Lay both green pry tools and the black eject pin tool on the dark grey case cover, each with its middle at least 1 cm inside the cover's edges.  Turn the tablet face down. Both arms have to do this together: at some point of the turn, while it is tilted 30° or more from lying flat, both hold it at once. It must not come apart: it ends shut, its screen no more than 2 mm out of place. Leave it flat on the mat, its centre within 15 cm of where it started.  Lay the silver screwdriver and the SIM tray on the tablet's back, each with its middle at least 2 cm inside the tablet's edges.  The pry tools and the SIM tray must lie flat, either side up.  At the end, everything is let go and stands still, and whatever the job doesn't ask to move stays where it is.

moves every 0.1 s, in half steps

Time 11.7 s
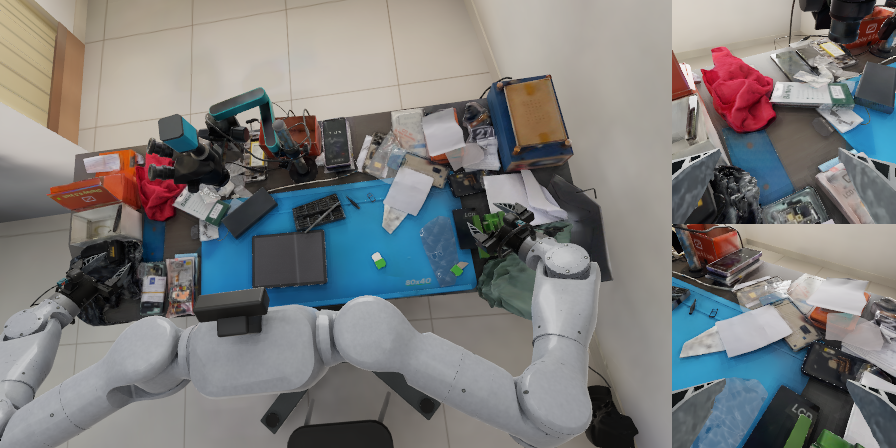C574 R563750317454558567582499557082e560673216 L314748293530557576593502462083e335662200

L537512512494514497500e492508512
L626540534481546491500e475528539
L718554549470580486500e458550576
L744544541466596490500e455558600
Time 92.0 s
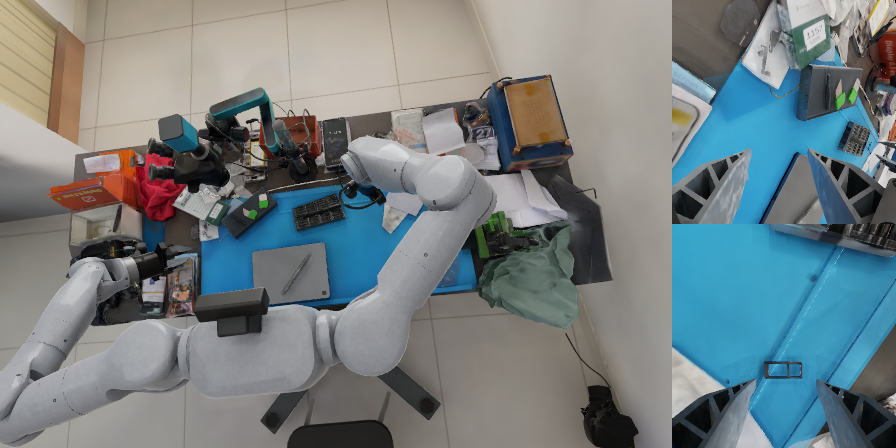C574 R492783344500600501444499583040e534667303 L360765298557574536552433553039e329672211

R504522496
R503518497
R501518499
R501516499
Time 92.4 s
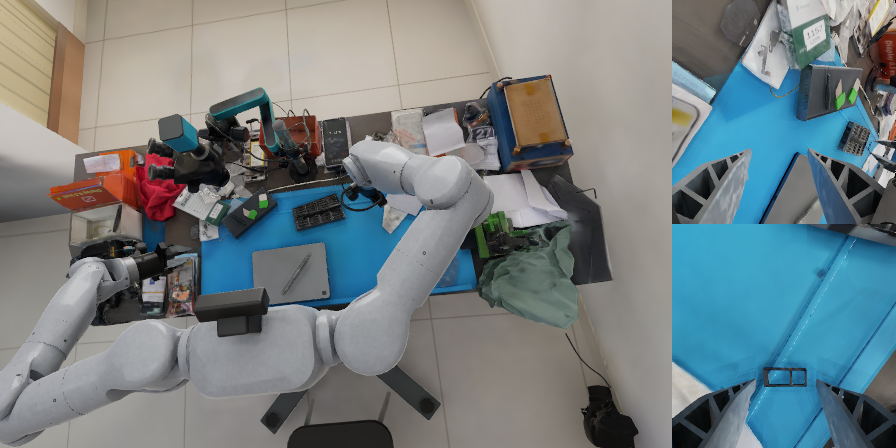C574 R492787343500600501444499583040e533669304 L360765298557574536552433553039e329672211

R500512497
R500508500
R500508500
R500504500500498500484
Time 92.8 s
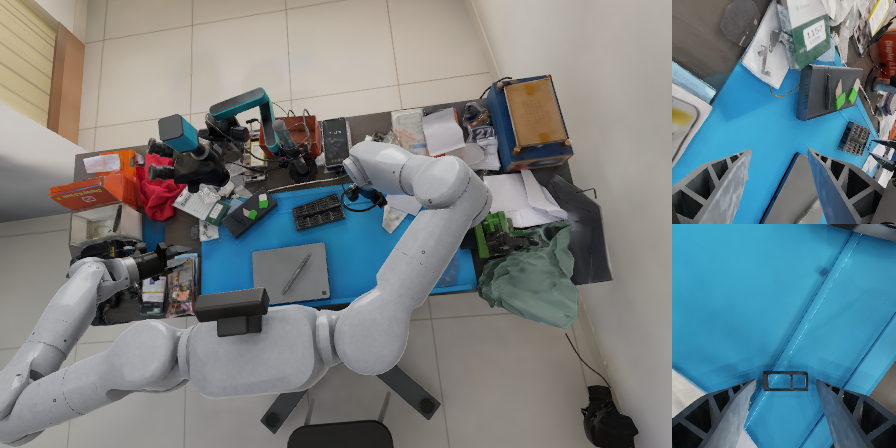C574 R492788343500600501444499583037e533670304 L360765298557574536552433553039e329672211

R499504499500498500484
R500504497497500500490
R501504496
R501504496
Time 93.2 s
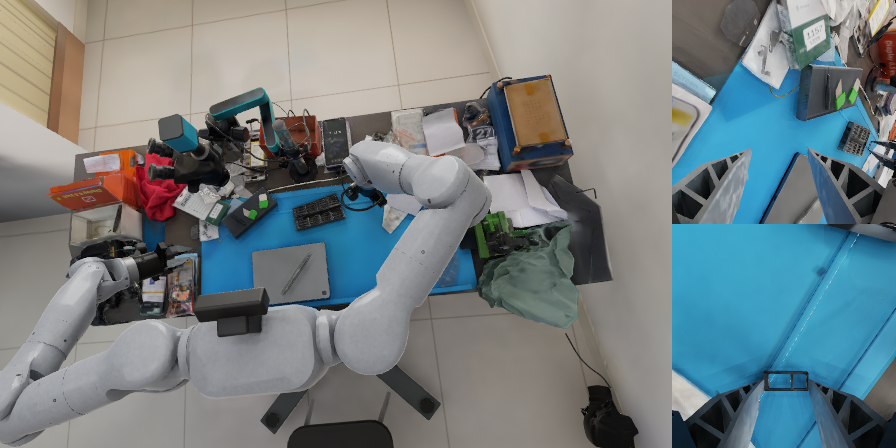C574 R492788344500600500444499583029e532670304 L360765298557574536552433553039e329672211

R501504496
R501492496500500500506
R501480496
R500482500
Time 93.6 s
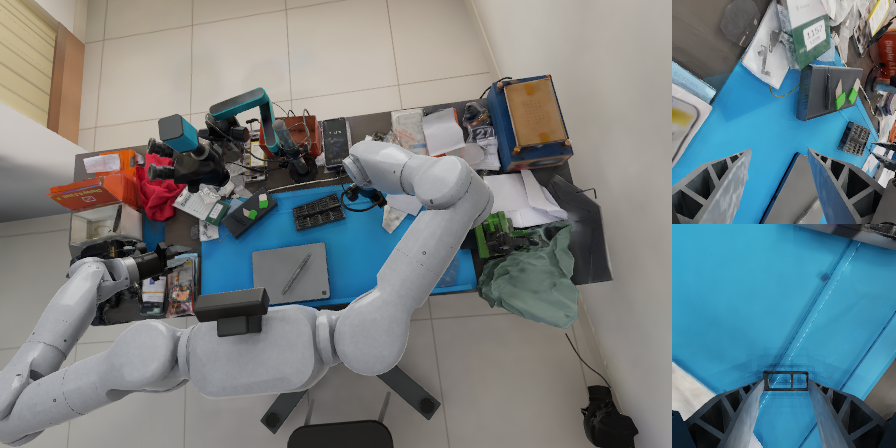C574 R492786343500600500444500583029e533669304 L360765298557574536552433553039e329672211

R497480500
R494476495
R490470496
R488470495
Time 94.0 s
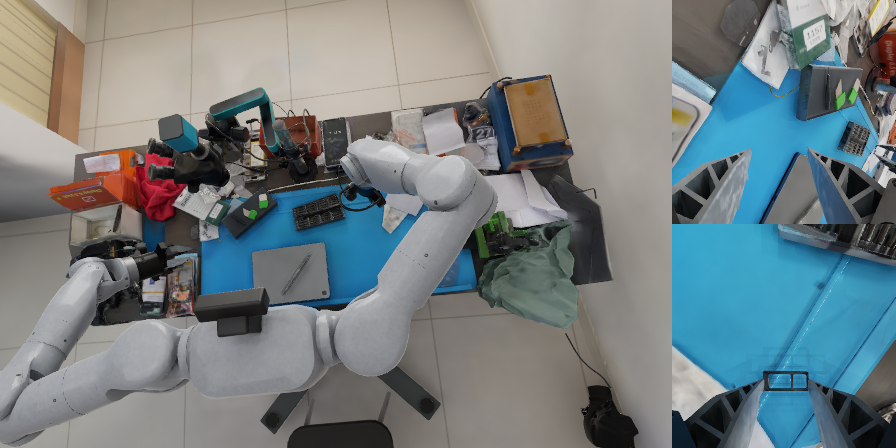C574 R491782342500600500444500583029e534667303 L360765298557574536552433553039e329672211

R488470495
R491480498
R496492502
hold
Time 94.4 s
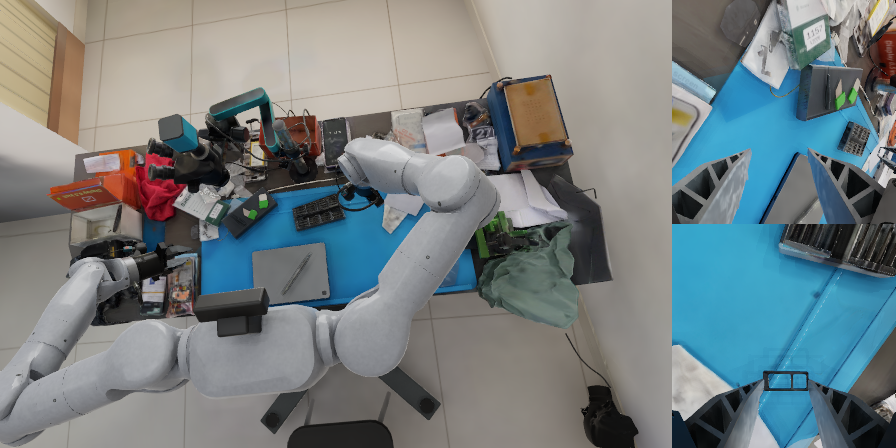C574 R490779341500600500444500583029e534665302 L360765298557574536552433553039e329672211

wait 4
R487498499500496500500e492498506
R454498494501490499500e473498518
R408500479501482499500e446498532
R368502458501472499500e420500543
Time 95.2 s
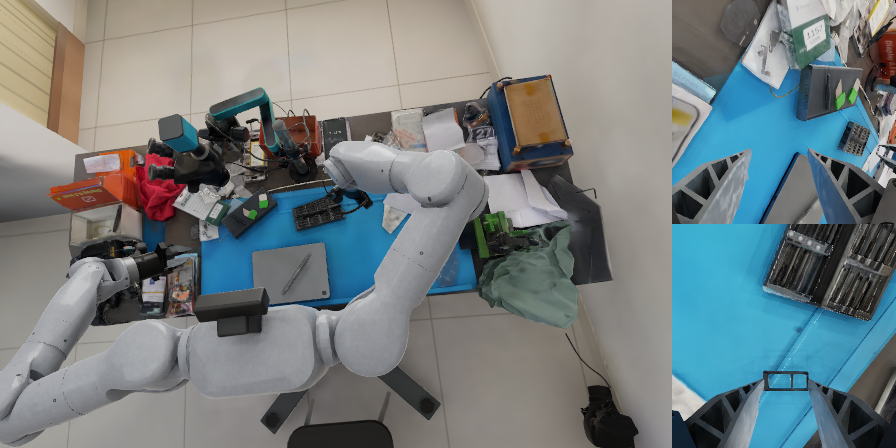C574 R478779339501600501438499578029e527665306 L360765298557574536552433553039e329672211

R342506432500464497500e399504549
R331506406499460499500e383508545
R332508382499458501500e374510537
R346506366499458501500e374512526
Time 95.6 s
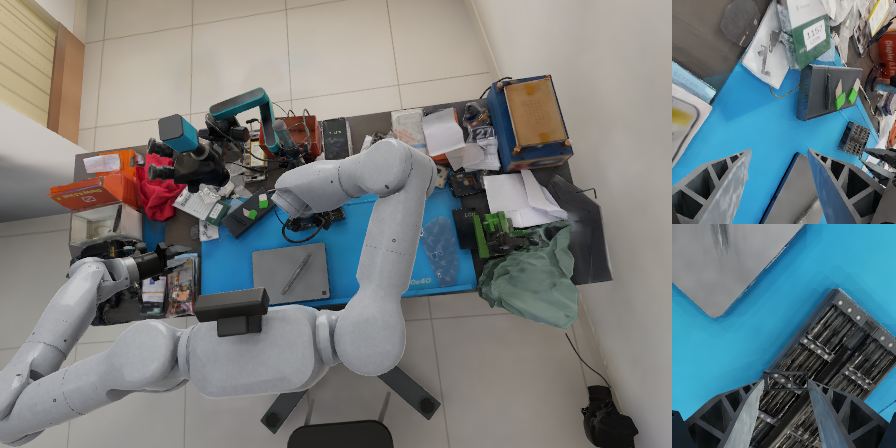C574 R447780321501600502421499561029e507666314 L360765298557574536552433553039e329672211

R370506358497460500500e380516516
R396504365496464502500e394516506
R425502389496472502500e416514500
R457500428497482500500e448508498
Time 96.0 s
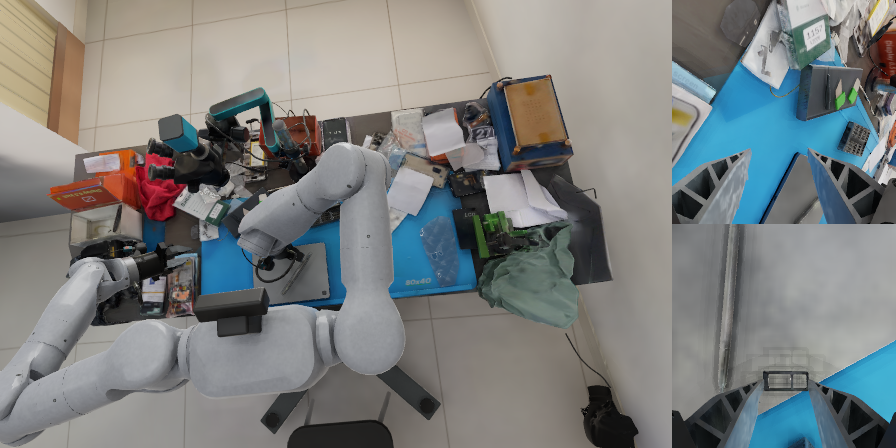C574 R429780298500600500410500543029e489668315 L360765298557574536552433553039e329672211

R483500468500492500500e477504498
R497500492
hold
hold
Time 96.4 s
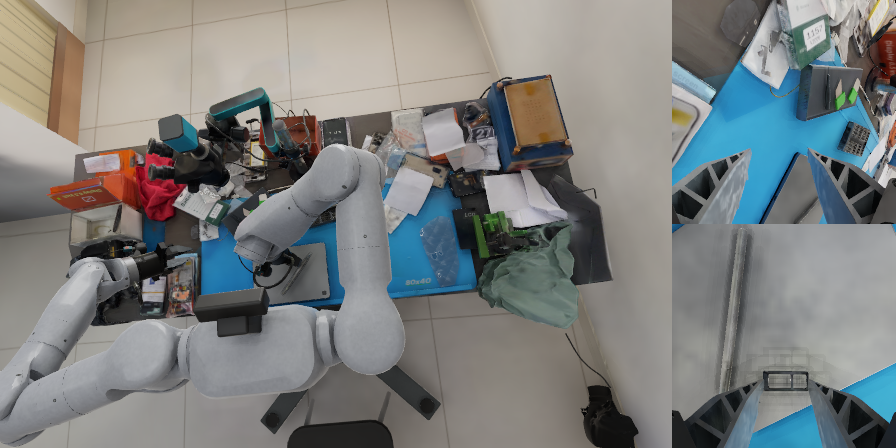C574 R427780295500600500409500542029e486669315 L360765298557574536552433553039e329672211

hold
R497512500
R499524499
R501526499
R503522500
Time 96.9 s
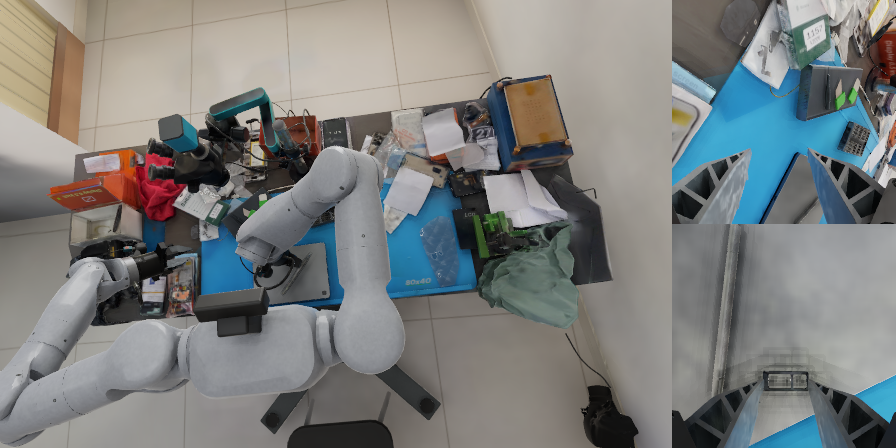C574 R427783295499600500409499541029e485671315 L360765298557574536552433553039e329672211

R501518501
R503512500499500499514
R503506500499500499510
R501502501500500500506
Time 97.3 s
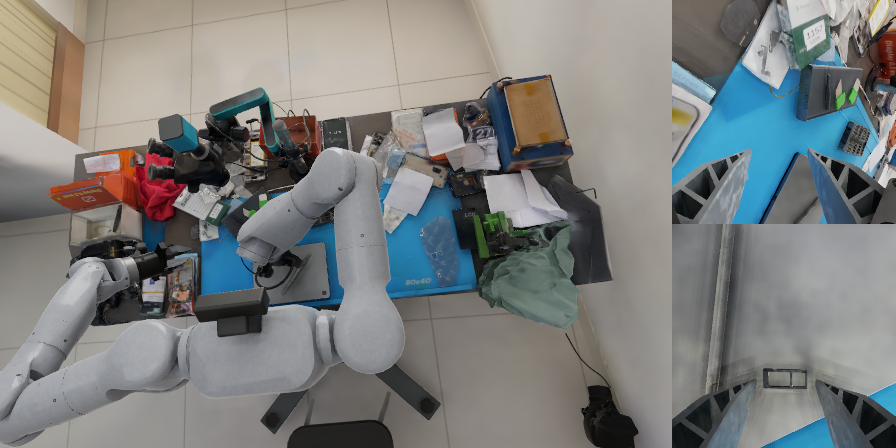C574 R427785295499600500409500541040e485672315 L360765298557574536552433553039e329672211

hold
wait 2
R503490500
R501476499
R499480501
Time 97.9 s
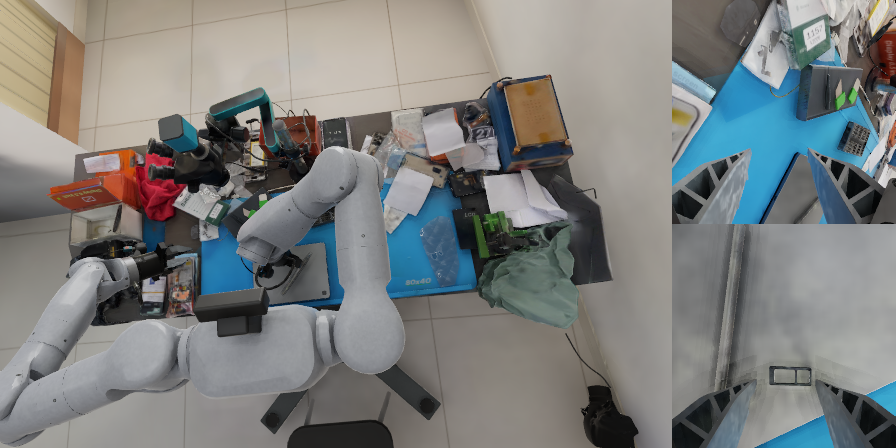C574 R427783295500600500409500541040e486671315 L360765298557574536552433553039e329672211

R496480504
R500476503
R497470503500500500540
R497468503500500500540
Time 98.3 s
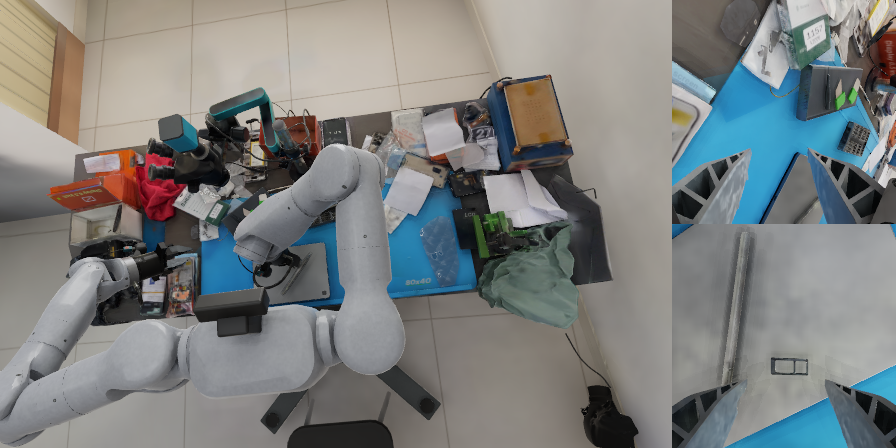C574 R427779295500600500409500541062e487668315 L360765298557574536552433553039e329672211

R497466503501500501530
R499466501501500501510
R500466503
R497466503
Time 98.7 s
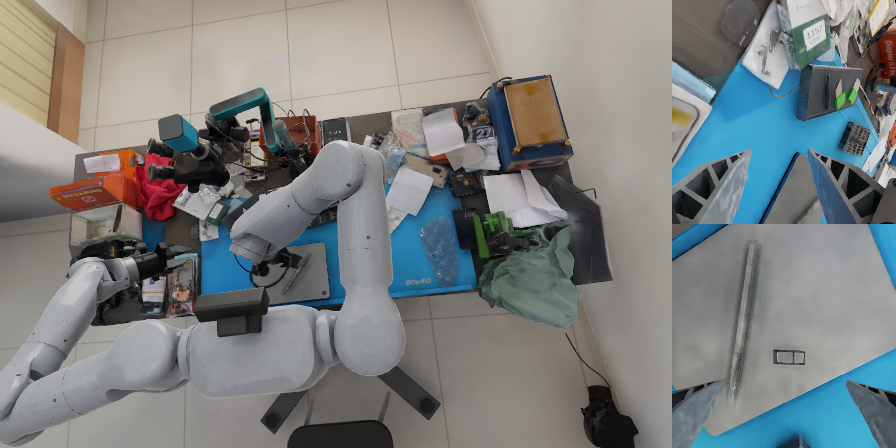C574 R427773295500600500409500541082e488664315 L360765298557574536552433553039e329672211

R497474503
R497488503
R500496503
hold
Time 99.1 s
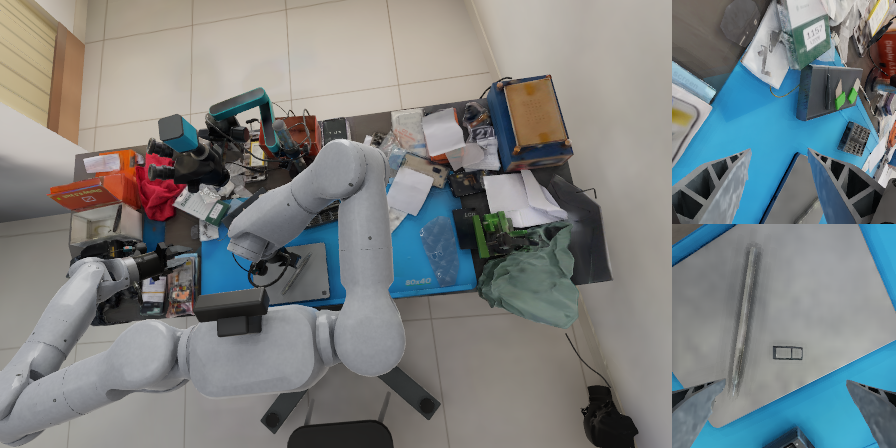C574 R427771295500600500409500541082e489662315 L360765298557574536552433553039e329672211

hold
hold
hold
hold
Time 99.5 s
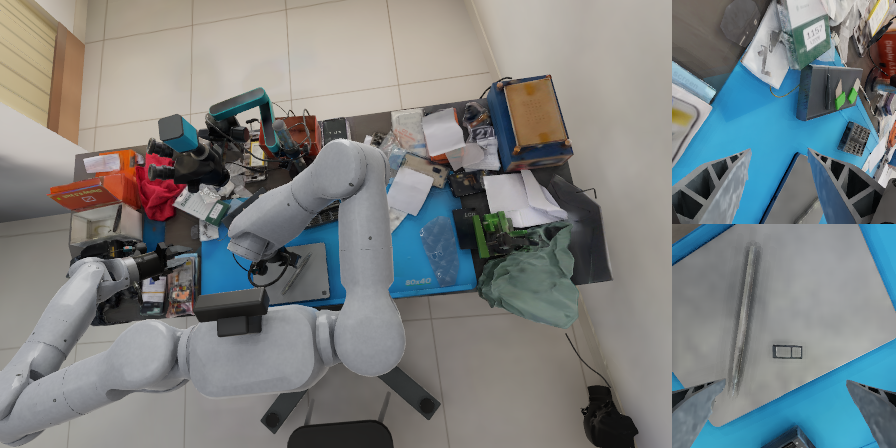C574 R427770295500600500409500541082e489662315 L360765298557574536552433553039e329672211

hold
hold
hold
hold
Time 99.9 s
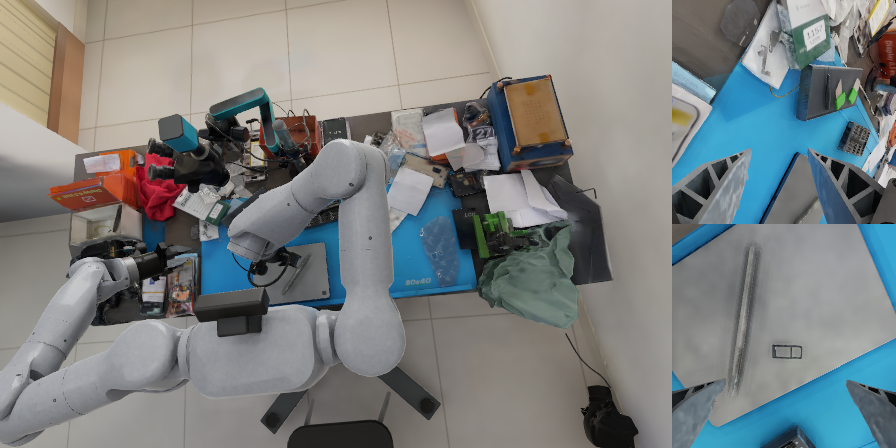C574 R427770295500600500409500541082e489662315 L360765298557574536552433553039e329672211

hold
hold
hold
hold
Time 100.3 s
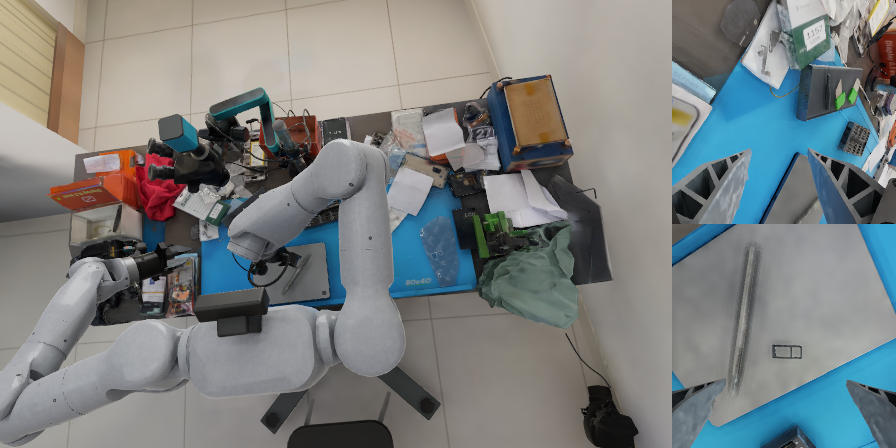C574 R427770295500600500409500541082e489662315 L360765298557574536552433553039e329672211

done
